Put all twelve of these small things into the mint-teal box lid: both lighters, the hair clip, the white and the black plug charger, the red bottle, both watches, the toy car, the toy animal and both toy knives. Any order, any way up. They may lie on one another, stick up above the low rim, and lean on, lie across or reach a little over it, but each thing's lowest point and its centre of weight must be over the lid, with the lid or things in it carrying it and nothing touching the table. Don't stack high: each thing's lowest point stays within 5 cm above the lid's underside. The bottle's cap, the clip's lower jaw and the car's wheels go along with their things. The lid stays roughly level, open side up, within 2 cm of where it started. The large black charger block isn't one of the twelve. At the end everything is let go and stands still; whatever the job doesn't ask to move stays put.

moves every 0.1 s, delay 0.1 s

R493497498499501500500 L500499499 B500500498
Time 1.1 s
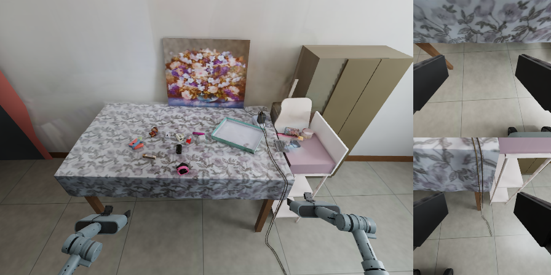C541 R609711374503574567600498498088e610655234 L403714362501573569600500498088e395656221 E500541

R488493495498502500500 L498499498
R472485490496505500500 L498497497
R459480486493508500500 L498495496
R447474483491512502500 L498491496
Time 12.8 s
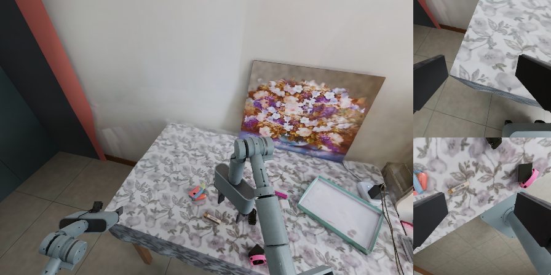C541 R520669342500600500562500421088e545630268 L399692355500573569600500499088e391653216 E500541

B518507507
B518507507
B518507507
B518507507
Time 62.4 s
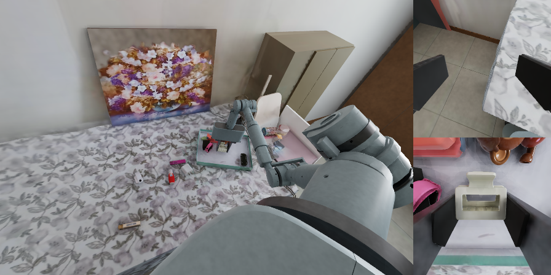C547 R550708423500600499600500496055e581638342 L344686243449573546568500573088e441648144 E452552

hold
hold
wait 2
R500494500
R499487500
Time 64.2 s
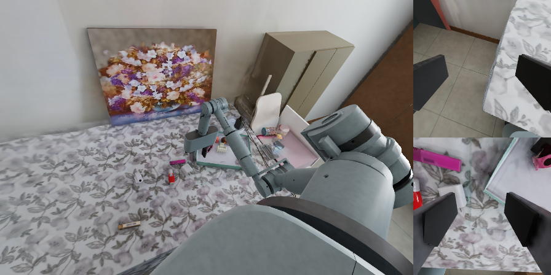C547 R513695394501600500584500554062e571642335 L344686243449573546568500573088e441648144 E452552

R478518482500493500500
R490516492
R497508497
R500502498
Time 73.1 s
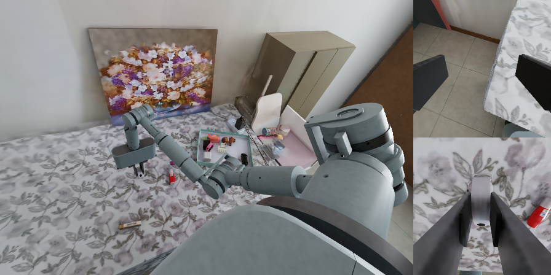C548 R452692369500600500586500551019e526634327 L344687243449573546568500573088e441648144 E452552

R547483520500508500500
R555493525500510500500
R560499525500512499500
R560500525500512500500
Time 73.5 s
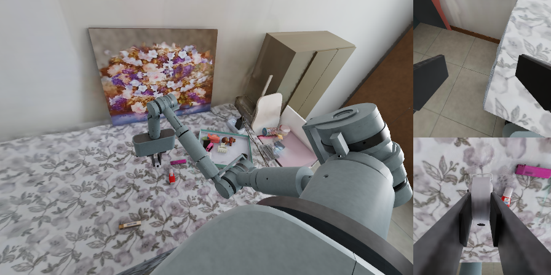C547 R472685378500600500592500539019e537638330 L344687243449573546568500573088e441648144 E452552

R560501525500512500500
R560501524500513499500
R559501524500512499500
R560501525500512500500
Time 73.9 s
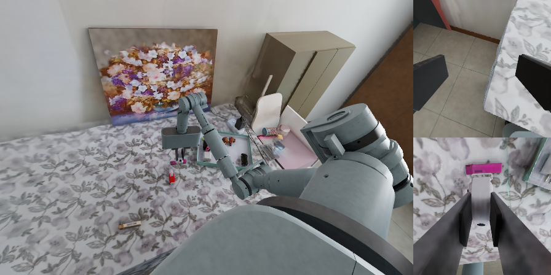C547 R496685388500600500597500522019e553641332 L344687243449573546568500573088e441648144 E452552

R560501525501512500500
R560500524501511500500
R560500524500510500500
R560501524500509499500
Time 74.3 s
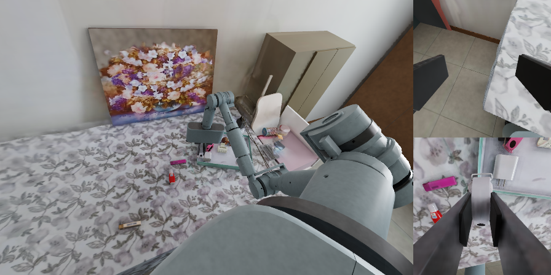C547 R521686398500600500600500506019e567642334 L344686243449573546568500573088e441648144 E452552

R554508521500507499500
R547513519500504500500
R530523511
R515530505
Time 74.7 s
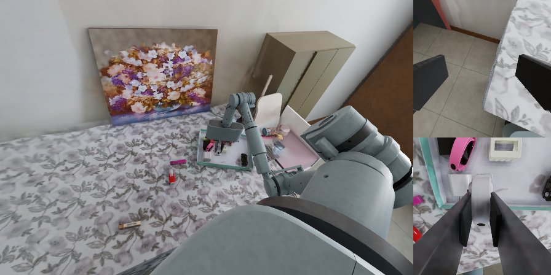C547 R542690407500600500600500497019e579641335 L344686243449573546568500573088e441648144 E452552

R505531500
R501530498
R500521498
R500513498
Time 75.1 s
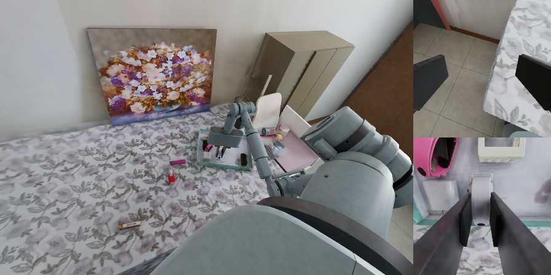C547 R544701408500600500600500497019e581642332 L344686243449573546568500573088e441648144 E452552

R500506500500500500514
R500502500500500500510
hold
hold
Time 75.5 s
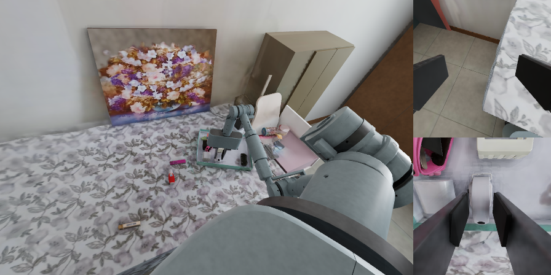C547 R544704408500600500600500497030e581643331 L344686243449573546568500573088e441648144 E452552

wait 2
R500493500
R500486500
R495480498
R490476495
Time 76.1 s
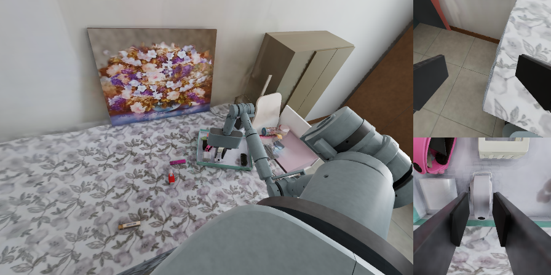C547 R544701407500600500600500497029e581643331 L344686243449573546568500573088e441648144 E452552

R472480485500497500509
R457487476500495500509
R447494469500493500516
R444497468500492500513
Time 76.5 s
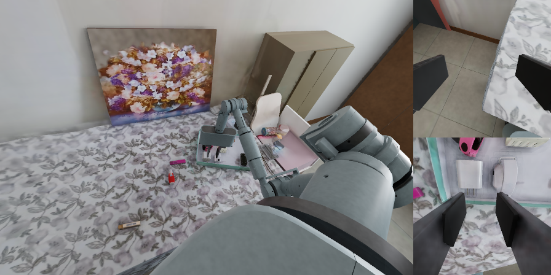C547 R531693400501600500600499502043e574643331 L344686243449573546568500573088e441648144 E452552

R442500466500491501509
R442501467500490501506
R443504466500491500500
R443506467500492500500
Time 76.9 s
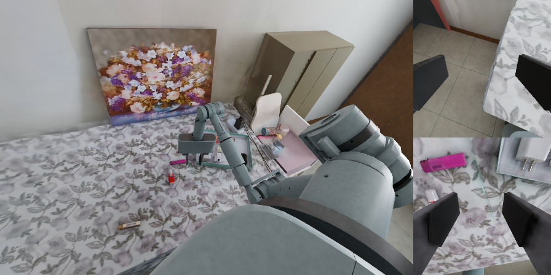C547 R507694386500600500599500515056e562645326 L344686243449573546568500573088e441648144 E452552

R450514470500493500500
R458521475500494500500
R476520484499497500500
R490517493
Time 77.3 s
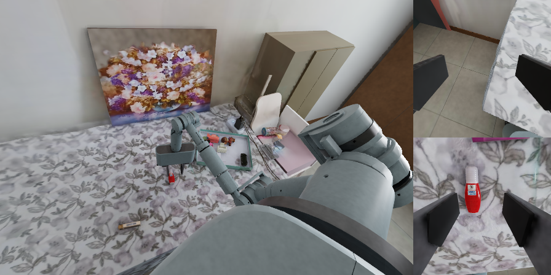C547 R488700374501600499597499525056e552645321 L344687243449573546568500574088e441648144 E452552

R498509499
R500502500
hold
hold
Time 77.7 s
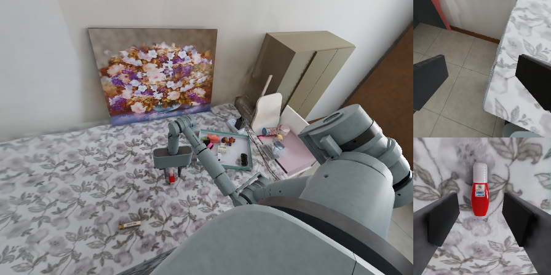C547 R487703374500600499597500525056e551645319 L344687243449573546568500573088e441648144 E452552

R499505499
R499510498500501500500
R500513498500502500500
R500513498
R500512498
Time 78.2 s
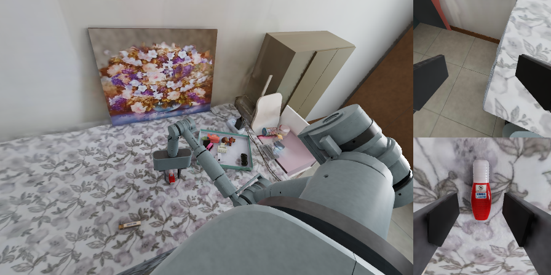C547 R487707373500600499597500523056e552645318 L344687243449573546568500573088e441648144 E452552

R500512499
R500507500500501500460
R500502500500501500460
R500500500500500500460
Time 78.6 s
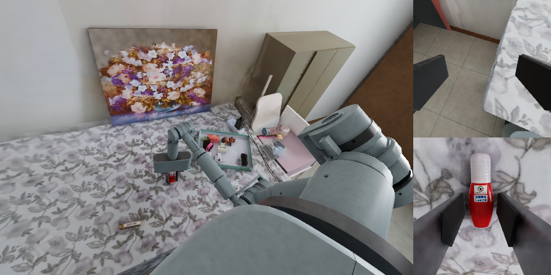C547 R487711373501600499597500522034e552645318 L344687243449573546568500573088e441648144 E452552

R500500500500500500473
R500500500500500500473
R500500500500500500473
R500493500500500500506
R500485500
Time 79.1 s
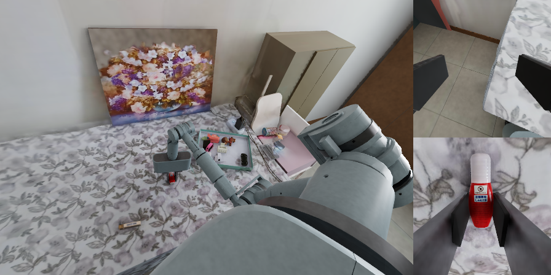C547 R487711373500600499597500522028e552645318 L344687243449573546568500573088e441648144 E452552

R506470502500496500500
R510458505500492500500
R525462513501485501500
R538470518501480501500
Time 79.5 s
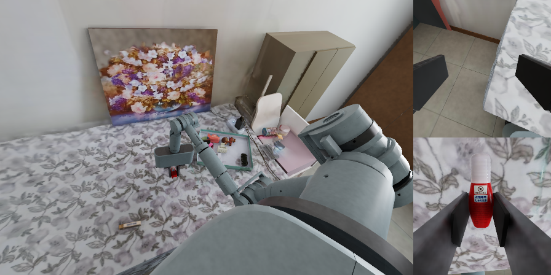C547 R490697374500600499595500532028e555645321 L344686243449573546568500574088e441648144 E452552

R553485523501475499500
R560495526501471499500
R564500526501469499500
R563500526500467500500
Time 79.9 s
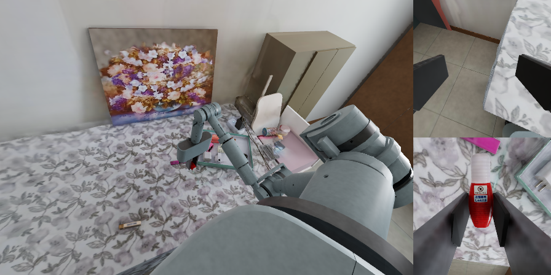C547 R511692383500600500575500567028e574643331 L344686243449573546568500573088e441648144 E452552

R564500526500467499500
R564500527501468499500
R564500526501470499500
R565500525500473499500
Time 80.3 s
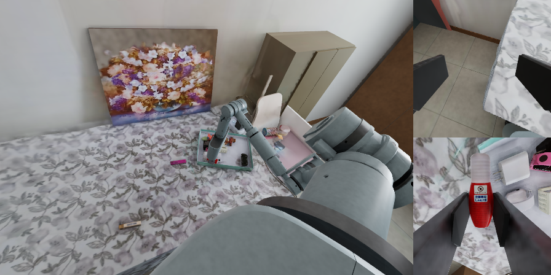C547 R537691393499600500533500594028e599636338 L344686243449573546568500573088e441648144 E452552

R561505524500479499500
R558509523500484499500
R539519514500492499500
R523527508
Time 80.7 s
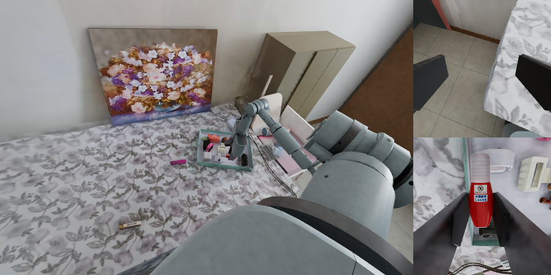C547 R560694403500600500504500600028e618626339 L344686244449573547568500573088e441648144 E452552

R509532501
R503532499
R500523498
R500514499
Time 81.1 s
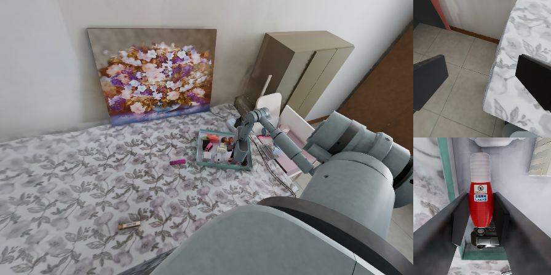C547 R564707404500600500504500600028e619627337 L344686243449573546568500573088e441648144 E452552

R499506500500500500514
R499502500500500500510
hold
hold
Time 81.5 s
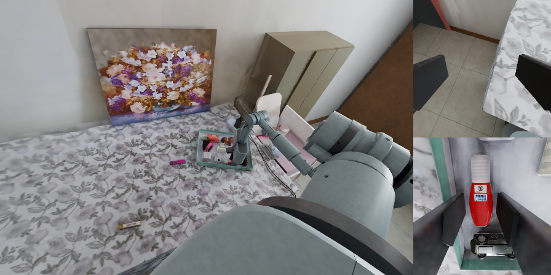C547 R564709404500600500504500600039e618628336 L344686243449573546568500573088e441648144 E452552

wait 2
R500493500
R500486500
R499474500
R499465501
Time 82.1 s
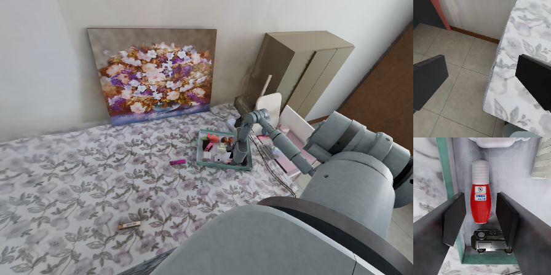C547 R563705404500600500503500600039e618627337 L344686243449573546568500573088e441648144 E452552

R484470500500498500500
R470478499
R451486497501495500506
R438492496501492501506
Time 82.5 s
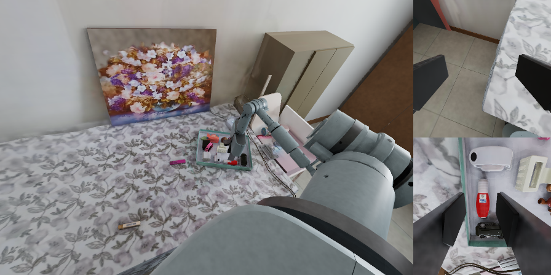C547 R555694404501600500501500600040e614627342 L344686243449573546568500573088e441648144 E452552

R432496495500491501506
R432498495500491500500
R431499495500491501500
R432501494500490501500
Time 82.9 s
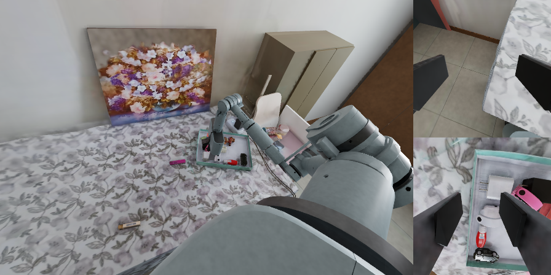C547 R528693401500600500488500599048e594632348 L344687243449573546568500573088e441648144 E452552

R433506494500491500500
R434509494500492500500
R444518494500493501500
R454526495500494501500
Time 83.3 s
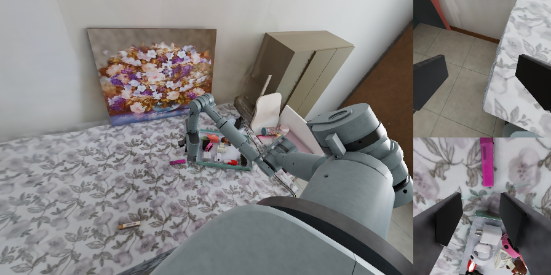C547 R501697399500600500476500597048e573635351 L344687243449573546568500574088e442648143 E452552

R475524496
R490517498
R498509499
R500502499
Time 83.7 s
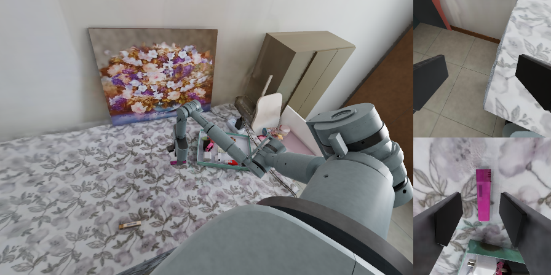C547 R492705398500600500472500596048e565635350 L344687243449573546568500574088e441648143 E452552

hold
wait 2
R498504500
R496508500
R496510500
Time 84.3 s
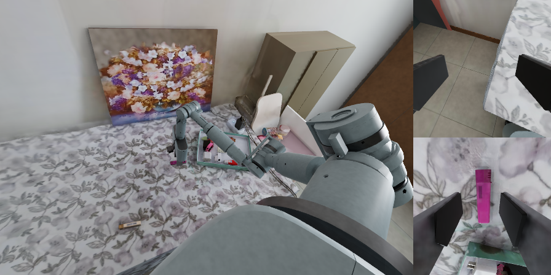C547 R492707397500600500472500596048e564636350 L344687243449573546568500574088e441648143 E452552

R497510500
R498510500
R499509500
R500505500500500500460
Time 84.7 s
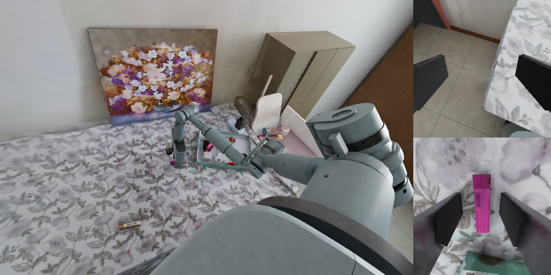C547 R490711398500600500472500596048e563636349 L344687243449573546568500574088e441648143 E452552

R500501500500500500460
R501500500500500500468
R501500500500500500482
R500500500500500500482
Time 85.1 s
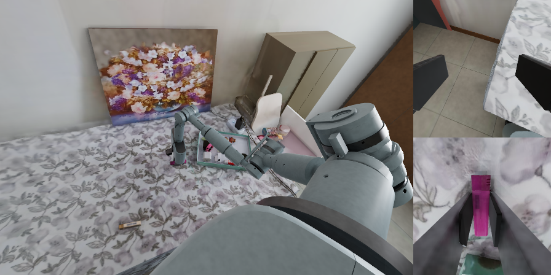C547 R490712398500600500473500596019e562636349 L344687243449573546568500574088e441648143 E452552

R500500500500500500482
R501493500500500500506
R500486500
R504472502500501500500
R509460504500502500500
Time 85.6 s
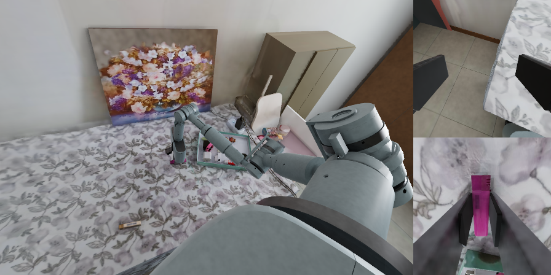C547 R490707397500600500472500596020e563635350 L344687243449573546568500574088e441648143 E452552

R524463511500504500500
R537470515500505500500
R552484519501506500500
R559495522501507500500
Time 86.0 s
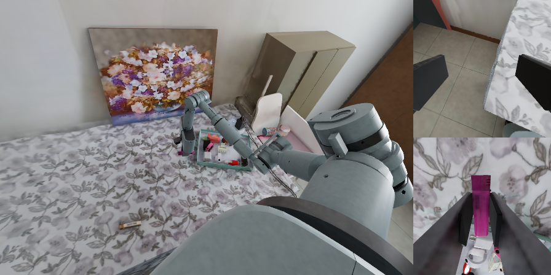C547 R501693402499600500477500597020e571633353 L344687243449573546568500574088e441648143 E452552

R564500522500509499500
R563500522500509499500
R563500522500508500500
R563500521500508500500
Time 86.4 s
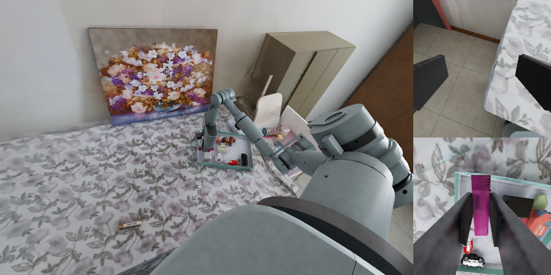C547 R527693411500600499489501599020e590631353 L344687243449573546568500573088e441648144 E452552

R563500521500508499500
R562500521500508499500
R560505520500506500500
R558509519500505500500
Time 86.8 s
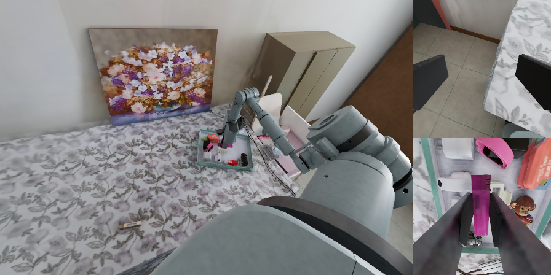C547 R552693420500600500500500600020e605626352 L344687243449573546568500573088e441648144 E452552

R542519513500503499500
R526527508
R511530502
R503530499
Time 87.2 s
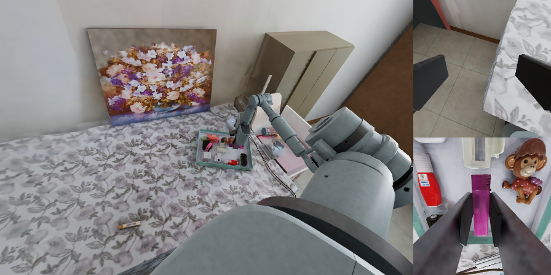C547 R568701425500600500504500600020e612623350 L344687243449573546568500573088e441648144 E452552

R500522499
R500514499
R499506500500500500514
R499502499500500500510
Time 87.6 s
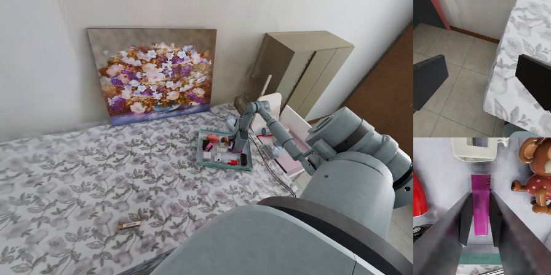C547 R568709425500600500504500600023e611625349 L344687243449573546568500573088e441648144 E452552

hold
hold
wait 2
R500492501
R500485500
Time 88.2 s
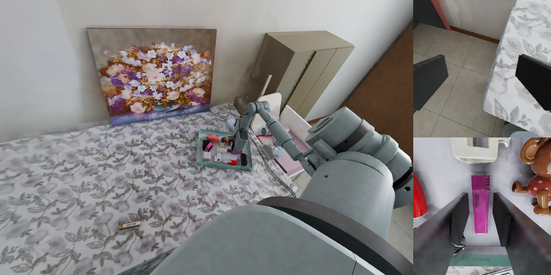C547 R568709425500600500503500600030e611625349 L344687243449573546568500573088e441648144 E452552

R499475499
R498466498
R485469487500499500500
R473475476
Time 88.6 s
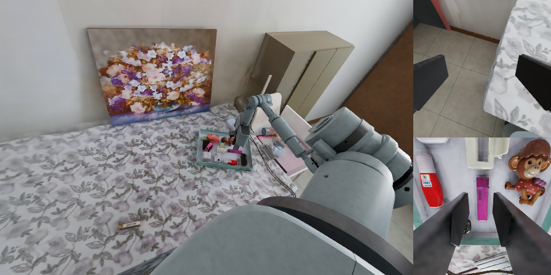C547 R566698424500600500503500600030e612624350 L344687243449573546568500573088e441648144 E452552

R461486465500497500508
R454494459500496500508
R451498455500496501507
R451500456500496501500
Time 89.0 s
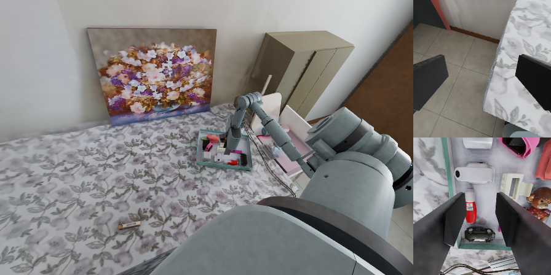C547 R550693408500600500500500600039e609627347 L344687243449573546568500573088e441648144 E452552

R451501455500495500500
R450500456500495500500
R450500456500495501500
R450500455500495501500
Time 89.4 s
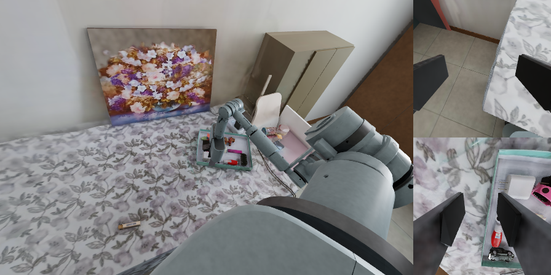C547 R530693390500600500493500600041e599634342 L344687243449573546568500573088e441648144 E452552

R451499455500495500500
R450499455500494500500
R450500456500494501500
R450500455500495501500
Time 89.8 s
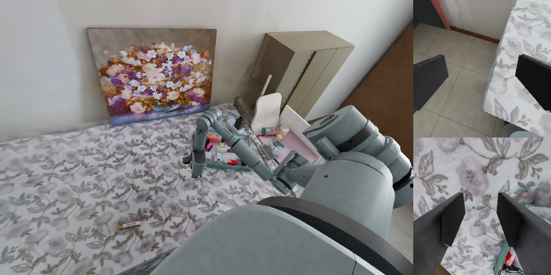C547 R509693371500600500486500599041e585640337 L344687243449573546568500573088e441648144 E452552

R450499455500495500500
R450499455500494500500
R450500455500495501500
R451501455499495501500
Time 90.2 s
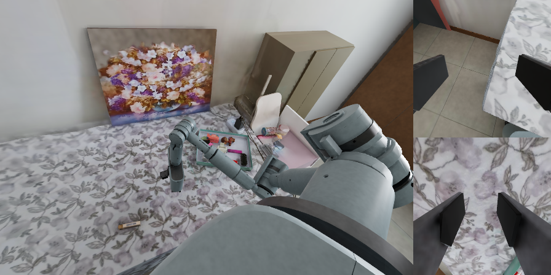C547 R489693352500600500478500598041e568644331 L344687243449573546568500573088e441648144 E452552

R451502455499495500500
R451503455500496500500
R451505454500496500500
R451507454500496500500
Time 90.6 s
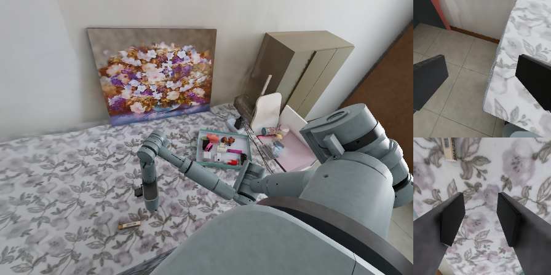C547 R469694334501600499473501596041e550644324 L344687243449573546568500574088e441648143 E452552

R457512459500497500500
R462516465500498500500
R478516478
R490514489
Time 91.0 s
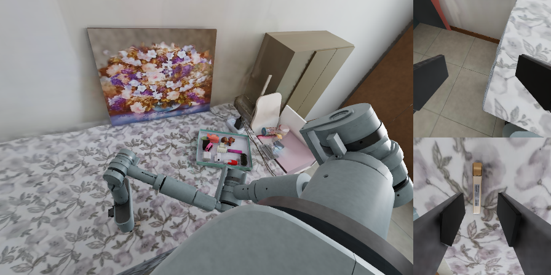C547 R452700318500600500469500595041e537643316 L344687243449573546568500574088e442648143 E452552

R497509497
R500503500
hold
hold
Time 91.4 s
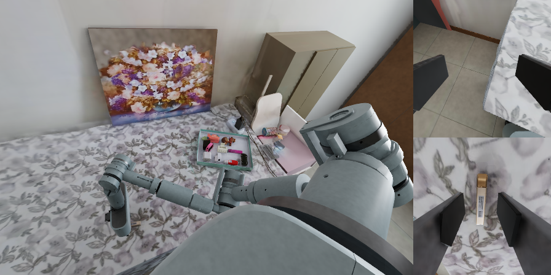C547 R451703317501600500469501595041e536642314 L344687243449573546568500574088e442648143 E452552

R503505500
R505510500500502501500
R505512500500503500500
R505514501500503500500
R503513500
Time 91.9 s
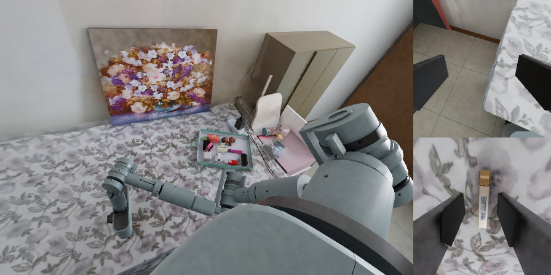C547 R452707316500600500471500596041e538643313 L344687243449573546568500574088e442648143 E452552

R502512499
R501507500500500499460
R500502500499500499460
R500501500500500500475
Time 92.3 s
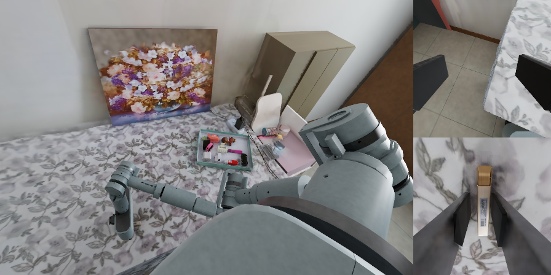C547 R453711317500600500473501596019e539644313 L344687243449573546568500574088e442648143 E452552

R500500500500500500488
R500500500500500500488
R500500500500500500488
hold
R500493500500500500506
R500486500
R504471504
